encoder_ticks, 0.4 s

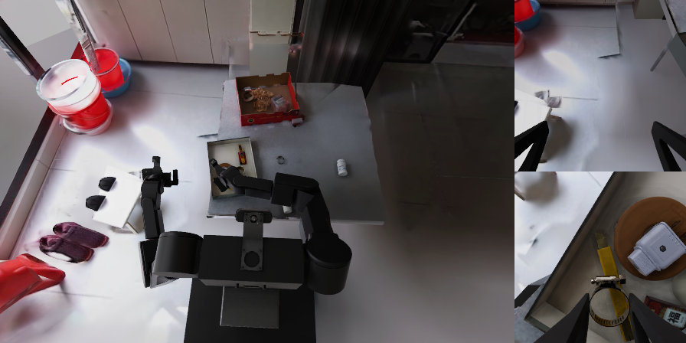R joints -54 -1 86 -81 -54 -36 68, 414 150 45, 25 25 -94, 71 -70 0, 36. L joints 2 -23 20 102 26 -13 -59, 432 408 100, 78 3 -62, 2 -100 -3, 99. Camera -160 -11 1255, 47 1 -88, 4 -100 1
1438,2032,3027,1131,1429,1639,2819,36,2066,1786,2277,3204,2340,1901,1380,99

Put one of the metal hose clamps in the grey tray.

1449,2024,3030,1153,1428,1647,2806,0,2066,1786,2277,3204,2340,1901,1380,99
